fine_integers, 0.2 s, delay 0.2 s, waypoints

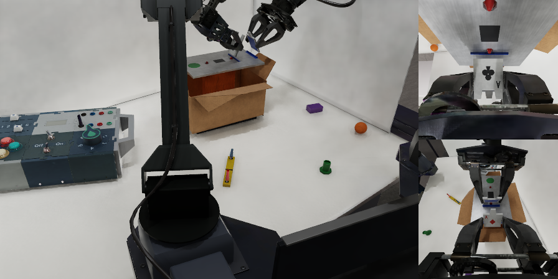R 513 -117 226, -3 76 -65, 100 4 0, 43. L 508 -40 226, 3 -77 -63, 100 5 -1, 43. Camera -395 415 586, 76 -33 -56, -39 -92 0
51348,-11651,22571,-16651,-17378,-7696,4308,50819,-4043,22574,16469,17342,-7936,4297

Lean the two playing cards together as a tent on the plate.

51105,-11076,22420,-16583,-17227,-7684,3258,50823,-4032,22597,16550,17324,-7864,3222
